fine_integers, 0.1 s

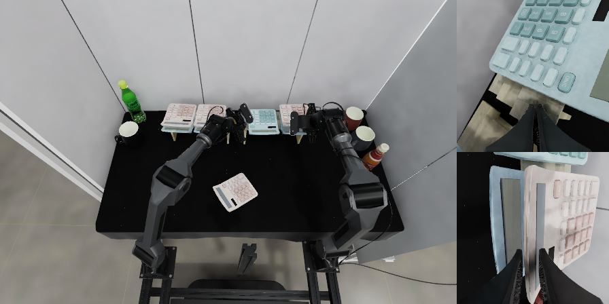R 446 -268 184, 50 6 -86, 86 -2 50, 13. L 494 -33 132, 51 -44 -74, -85 -40 -35, 0. Camera -128 41 985, 50 -1 -87, -3 -100 -1
44633,-26795,18407,19542,19415,5933,1346,49385,-3293,13208,23287,-16824,11140,0

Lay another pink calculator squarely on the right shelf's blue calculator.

44548,-26839,18013,19553,19435,5897,0,49127,-3134,11933,23441,-16870,10664,0
